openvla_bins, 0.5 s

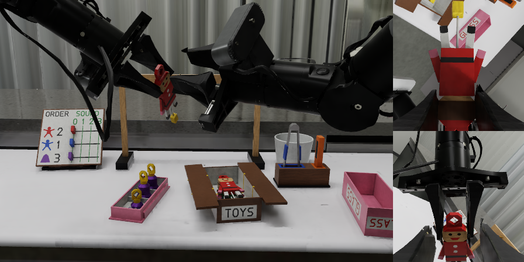R -15 -81 497, -85 -19 48, 43 -79 44, 41. L -55 -75 548, 81 54 23, 41 -81 42, 30. Camera 323, 0 -97 -25

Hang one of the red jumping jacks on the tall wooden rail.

114 125 137 127 131 128 102 128 128 128 128 128 128 50
